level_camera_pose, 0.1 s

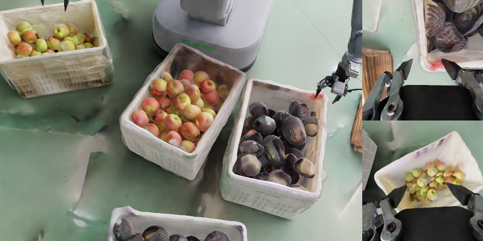R -521 1092 1197, -16 92 -35, -97 -9 22, 101. L 666 1211 820, -12 98 -17, -94 -6 33, 75. Camera 1496, 3 86 50, 100 -4 0
R370773549484592465403491522101 L667803455488598483406494533075

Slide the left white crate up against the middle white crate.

L668791450488598482406495533073
